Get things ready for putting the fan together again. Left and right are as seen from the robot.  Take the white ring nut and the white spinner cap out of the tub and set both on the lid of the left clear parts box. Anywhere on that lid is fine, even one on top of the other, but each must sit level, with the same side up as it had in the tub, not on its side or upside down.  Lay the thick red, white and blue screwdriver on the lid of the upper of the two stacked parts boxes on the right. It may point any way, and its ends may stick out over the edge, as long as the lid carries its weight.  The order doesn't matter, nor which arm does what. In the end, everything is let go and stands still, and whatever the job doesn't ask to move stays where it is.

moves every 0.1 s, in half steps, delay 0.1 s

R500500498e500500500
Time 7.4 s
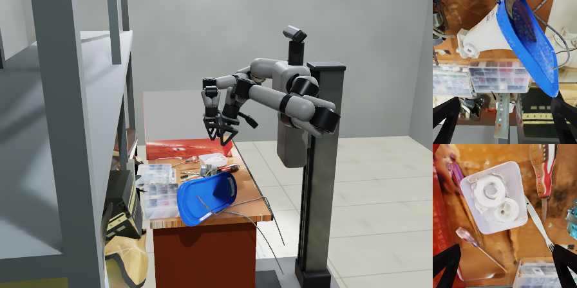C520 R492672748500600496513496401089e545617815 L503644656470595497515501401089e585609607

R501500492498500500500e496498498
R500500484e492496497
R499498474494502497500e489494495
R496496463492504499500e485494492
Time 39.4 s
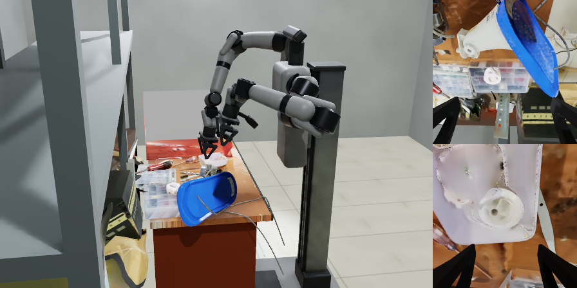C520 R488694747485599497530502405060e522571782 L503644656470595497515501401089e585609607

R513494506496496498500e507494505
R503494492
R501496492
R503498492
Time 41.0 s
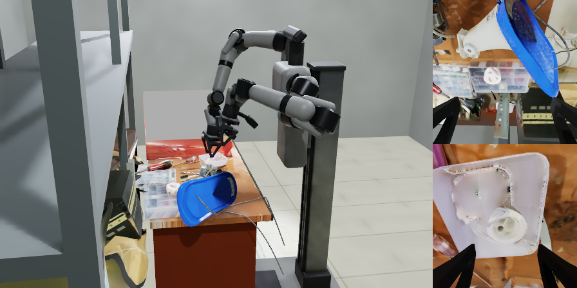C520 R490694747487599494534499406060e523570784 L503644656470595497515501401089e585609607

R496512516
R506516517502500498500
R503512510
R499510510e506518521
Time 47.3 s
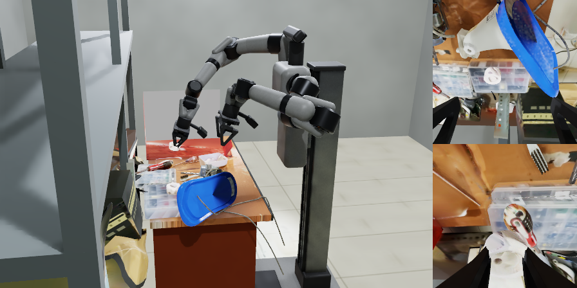C520 R448676716465594507498507400029e512583773 L503644656470595497515501401089e585609607

R432530335485528504490e455600386
R463538345485532494490e471598384
R491546362485534486490e487588386
R520554379486536478490e500576393
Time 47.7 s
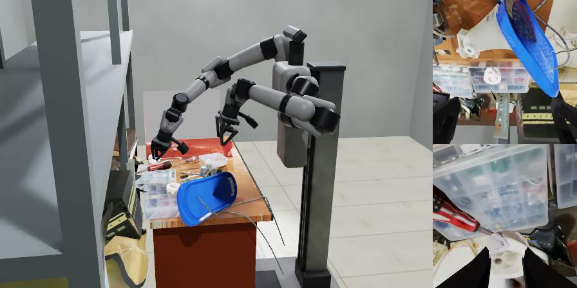C520 R436681689467594507474498403029e505600753 L503644656470595497515501401089e585609607

R542556400487534472490e509560406
R553552420489528473490e513544423
R549540439495520477490e513530441
R535524462496512483490e508518463
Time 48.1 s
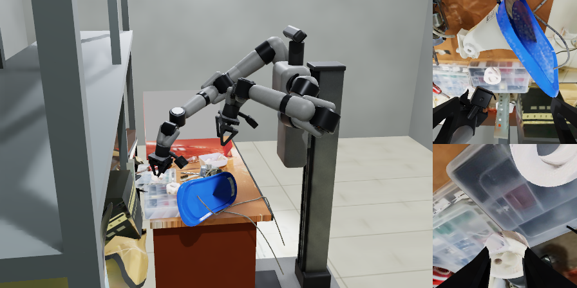C520 R443691674485599507454499411029e506610738 L503644656470595497515501401089e585609607

R517508478497504492490e504508482
R505502489
R503498494
R505500493
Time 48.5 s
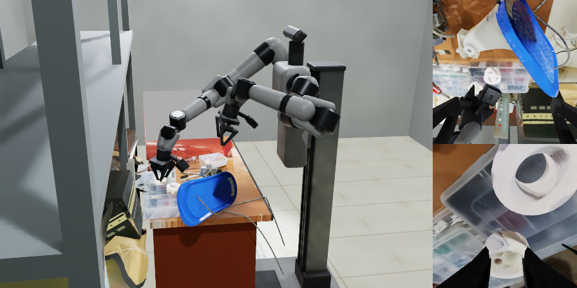C520 R445693673488599507452500412029e507612735 L503644656470595497515501401089e585609607

R503500494
R503500494
R503500492
R503498494
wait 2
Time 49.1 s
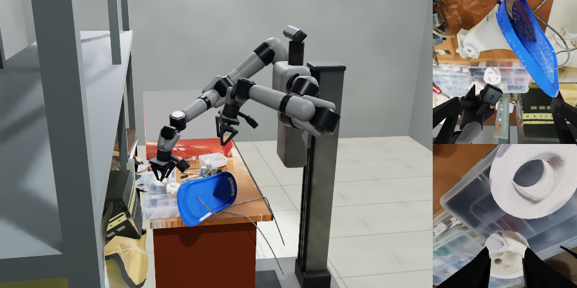C520 R445693672488599507452500412029e507612734 L503644656470595497515501401089e585609607

R500504500
R500508500
R500510498
R500510498
R498508496
R498508496
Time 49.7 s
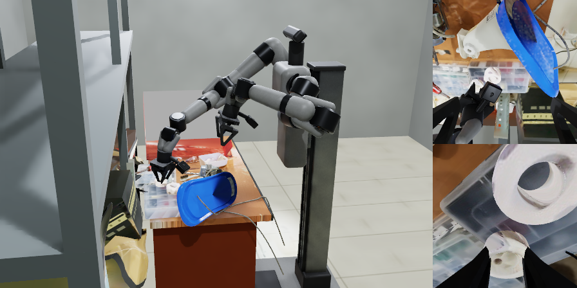C520 R446695673489599508451501413029e507612734 L503644656470595497515501401089e585609607

R498506496
R501506494
R501506494
R498506496
